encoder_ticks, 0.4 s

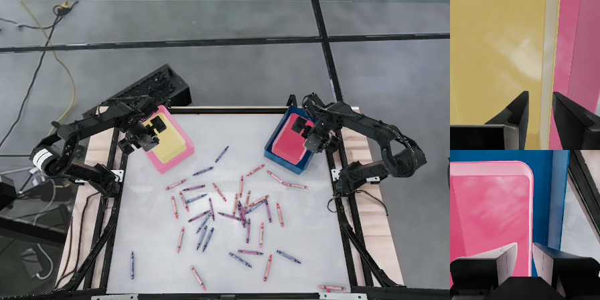R joints -59 75 43 -51 -4 -117, 186 -337 71, 6 7 -100, -53 -84 -9, 19. L joints 54 79 47 -53 1 106, 185 318 72, 6 -7 -100, -60 80 -9, 19. Camera -296 10 1036, 42 0 -91, -1 -100 0
1378,2907,2536,1471,2000,718,19,2660,2947,2582,1447,2061,3260,19

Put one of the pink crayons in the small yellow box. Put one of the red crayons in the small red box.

1580,2938,2710,1323,2017,979,26,2471,2909,2648,1326,2055,2831,26
